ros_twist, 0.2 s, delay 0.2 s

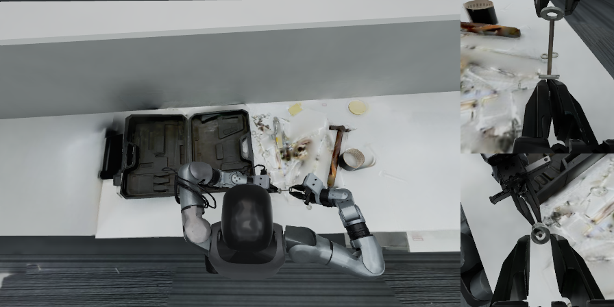R 172 -173 135, 26 76 -60, 85 -48 -24, 19. L 181 -119 81, -14 -93 -33, -99 14 1, 3. Camera -2 44 1022, 33 2 -94, 3 -100 -1

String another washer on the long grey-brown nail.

right_twist: {linear: {x: 0.001, y: 0.003, z: -0.005}, angular: {x: 0.00, y: 0.00, z: 0.00}}
right_gripper: {position: 0.006}
left_twist: {linear: {x: 0.000, y: 0.000, z: 0.000}, angular: {x: 0.00, y: 0.00, z: 0.00}}
left_gripper: {position: 0.000}
